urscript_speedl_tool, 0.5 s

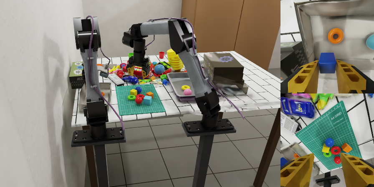R -11 497 1115, -4 100 4, 93 5 -36, 57. L -260 540 1099, -1 100 1, 10 1 -100, 33. Camera 603, 0 48 88, 100 0 0

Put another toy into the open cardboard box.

speedl(in_tool([-0.003, 0.012, 0.014, -0.03, -0.02, 0.00]), a=5) # right
rq_move(99) # right
speedl(in_tool([0.006, 0.023, 0.034, -0.09, 0.00, 0.00]), a=5) # left
rq_move(255) # left
